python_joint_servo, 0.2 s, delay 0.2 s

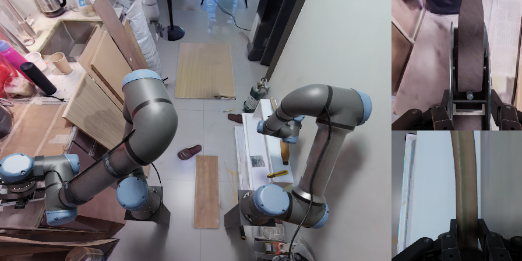R joints -102 -137 -118 8 87 -18, 564 -546 -265, 37 -15 -92, 4 -98 17, 27. L joints 25 -66 -143 -31 84 10, -20 692 51, -11 50 -86, 98 22 0, 46. Camera -148 29 839, 50 1 -87, 4 -100 1
right.servo_j([-1.785, -2.397, -2.052, 0.147, 1.512, -0.314])
right.gripper.move(0.027)
left.servo_j([0.444, -1.156, -2.493, -0.533, 1.459, 0.178])
left.gripper.move(0.046)

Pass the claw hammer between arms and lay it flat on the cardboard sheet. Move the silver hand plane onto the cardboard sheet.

right.servo_j([-1.784, -2.394, -2.053, 0.148, 1.511, -0.313])
right.gripper.move(0.000)
left.servo_j([0.437, -1.161, -2.487, -0.532, 1.456, 0.181])
left.gripper.move(0.007)
